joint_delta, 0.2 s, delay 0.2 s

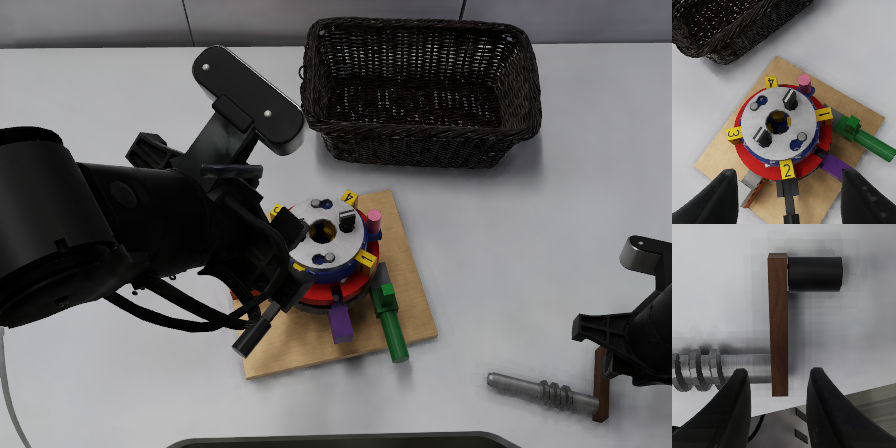R joints 8 75 -34 -1 54 23, 178 -287 74, -3 1 -100, -25 -97 -1, 26. L joints -59 73 -74 19 61 -14, 226 51 303, 51 -37 -78, -68 -73 -10, 43. Camera -9 9 698, 50 -1 -87, -1 -100 1

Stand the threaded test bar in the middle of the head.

R502502501497508506501 L493490472505518522501
